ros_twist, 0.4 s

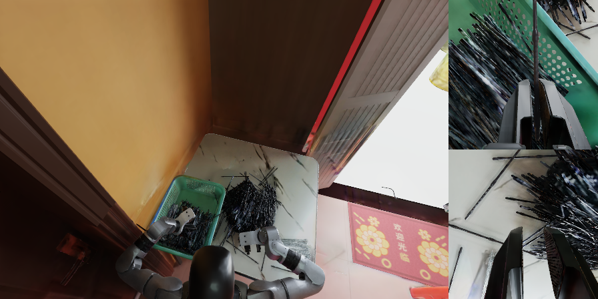R 231 -154 155, 23 22 -95, 95 15 27, 16. L 275 109 144, 23 -59 -78, -81 -56 18, 5. Camera -56 -18 1102, 64 0 -77, 2 -100 1

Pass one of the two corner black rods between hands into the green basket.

right_twist: {linear: {x: -0.059, y: -0.117, z: -0.052}, angular: {x: -0.02, y: 0.14, z: -0.19}}
right_gripper: {position: 0.016}
left_twist: {linear: {x: 0.041, y: 0.116, z: -0.058}, angular: {x: 0.23, y: -0.25, z: 0.30}}
left_gripper: {position: 0.000}
